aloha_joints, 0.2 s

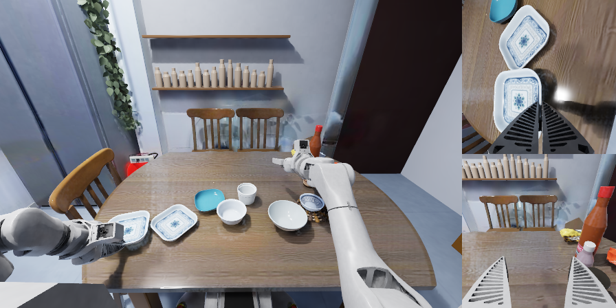R joints -67 1 1 -103 -1 -54 0, 518 -238 155, 91 -1 -42, -2 -100 -1, 119. L joints 133 55 -29 -137 22 34 -52, 157 388 44, 54 -4 -84, -82 -23 -52, 2. Base. Camera -242 24 592, 88 0 -47, 0 -100 0
[2.324, 0.966, -0.510, -2.392, 0.382, 0.594, -0.915, 0.02, -1.175, 0.009, 0.019, -1.791, -0.009, -0.944, 0.004, 0.99, 0.000, 0.000, 0.000]

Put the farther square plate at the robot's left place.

[2.332, 0.960, -0.510, -2.391, 0.386, 0.588, -0.907, 0.00, -1.175, 0.009, 0.019, -1.791, -0.009, -0.944, 0.004, 0.99, 0.000, 0.000, 0.000]
